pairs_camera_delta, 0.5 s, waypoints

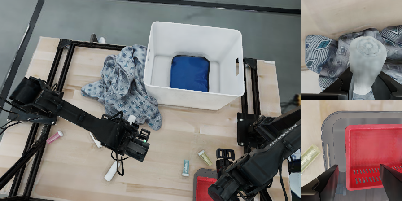R 242 283 708, -3 49 87, -10 86 -49, 45. L -81 91 781, 15 -13 98, -93 -36 9, 17. Camera 873, 2 -36 -93

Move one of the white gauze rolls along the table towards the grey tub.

R: position x=+0 y=+0 z=+0 rotation rx=+0.1 ry=+0.1 rz=+0.0 grip=+1 | L: position x=+1 y=-11 z=-29 rotation rx=-0.1 ry=+0.3 rz=-0.2 grip=-8
